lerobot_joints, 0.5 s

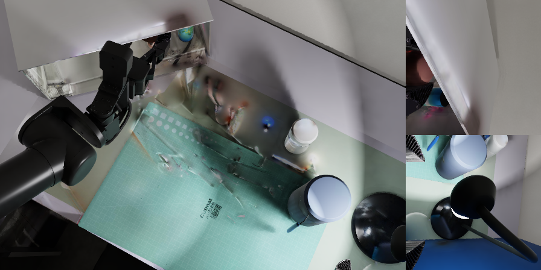R joints 37 -10 -7 -158 -15 82 -4, 260 -243 193, 54 4 -84, 11 -99 3, 105. L joints 0 26 -26 -70 28 -18 23, 509 323 100, 95 15 -27, 14 -99 -6, 43. Camera 164 22 941, 22 12 -97, 47 -88 0
{"right_j1.pos": 37.1, "right_j2.pos": -10.1, "right_j3.pos": -6.7, "right_j4.pos": -157.8, "right_j5.pos": -15.4, "right_j6.pos": 82.1, "right_j7.pos": -3.5, "right_grip.pos": 100, "left_j1.pos": 0.3, "left_j2.pos": 25.7, "left_j3.pos": -25.9, "left_j4.pos": -69.7, "left_j5.pos": 28.1, "left_j6.pos": -18.4, "left_j7.pos": 22.6, "left_grip.pos": 41}

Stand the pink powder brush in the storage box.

{"right_j1.pos": 37.1, "right_j2.pos": -10.1, "right_j3.pos": -6.7, "right_j4.pos": -157.8, "right_j5.pos": -15.4, "right_j6.pos": 82.1, "right_j7.pos": -3.5, "right_grip.pos": 100, "left_j1.pos": -2.7, "left_j2.pos": 24.0, "left_j3.pos": -26.0, "left_j4.pos": -64.9, "left_j5.pos": 28.1, "left_j6.pos": -19.5, "left_j7.pos": 20.9, "left_grip.pos": 0}
